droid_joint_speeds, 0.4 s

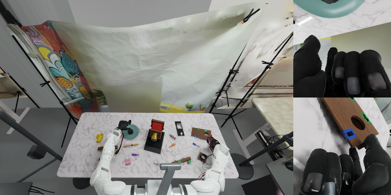R joints -67 -54 103 -39 40 40 -3, 523 -613 49, 99 -11 -6, 8 20 98, 26, tips 17 -136 208, 31 -155 193, 12 -122 113, 25 -126 115, 25 -115 98. L joints 63 -58 -65 -65 57 -20 3, 621 226 146, 18 -62 -77, 98 1 22, 31, tips -16 147 192, -5 177 195, -9 130 109, -4 127 98, 8 126 85. Camera -88 66 1320, 69 -1 -73, -1 -100 1

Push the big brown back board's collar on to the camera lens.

[0.05, -0.02, -0.02, 0.04, -0.01, -0.02, -0.01, 1.00, 0.027, -0.030, -0.021, 0.007, 0.033, -0.028, 0.000, 0.000, 0.000, 0.000, 0.000, 0.000, 0.000, 0.000, 0.000, 0.00, 0.00, 0.00, 0.00, 0.00, 0.00, 0.00, 0.68, 0.000, 0.000, 0.000, 0.000, 0.000, 0.000, 0.000, 0.000, 0.000, 0.000, 0.000, 0.000, 0.000, 0.000, 0.000]
